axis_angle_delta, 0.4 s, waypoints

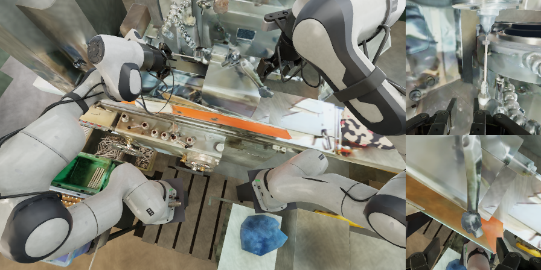R 317 -217 547, 0 1 -100, 22 -98 -1, 78. L 507 135 444, 50 -46 -74, 72 -26 64, 26. Camera -44 52 1059, 33 -2 -94, -10 -99 -2

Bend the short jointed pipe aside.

done
